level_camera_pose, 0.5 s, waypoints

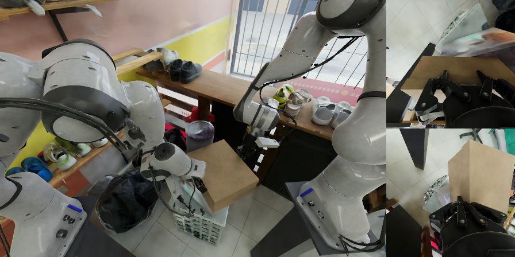R 232 725 512, -32 88 -34, -84 -44 -33, 0. L 21 739 407, 37 91 18, -45 1 89, 88. Camera 624, -2 69 73, 100 2 0
R558681378468588466416456467000 L505685352537591518455501589088

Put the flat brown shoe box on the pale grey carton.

R559679380467587465417455466000 L501682350537591518455501589089
